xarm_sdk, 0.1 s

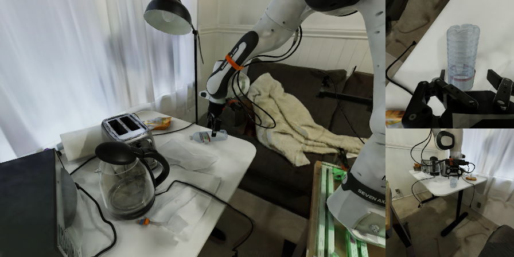R 563 -173 56, 8 10 -99, -66 75 3, 86. Camera 223 560 552, 45 -73 -51, -85 -52 0
arm.set_servo_cartesian([563.4, -173.0, 55.5, 178.5, 7.2, -138.6])
arm.set_gripper_position(813)

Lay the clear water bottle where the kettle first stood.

arm.set_servo_cartesian([568.6, -174.6, 41.5, 179.8, 7.8, -137.9])
arm.set_gripper_position(817)
